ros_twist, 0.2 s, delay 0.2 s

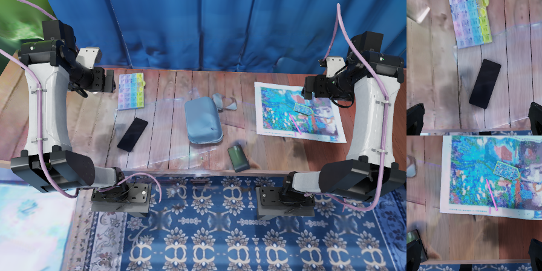R 269 -357 310, 45 -1 -89, -2 -100 0, 90. L 276 350 308, 45 -1 -89, -1 -100 0, 90. Camera -189 20 854, 47 -1 -88, 2 -100 2

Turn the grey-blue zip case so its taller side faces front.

right_twist: {linear: {x: 0.000, y: 0.000, z: 0.000}, angular: {x: 0.00, y: 0.00, z: 0.00}}
right_gripper: {position: 0.090}
left_twist: {linear: {x: -0.017, y: -0.108, z: -0.066}, angular: {x: -0.05, y: 0.13, z: -0.45}}
left_gripper: {position: 0.090}
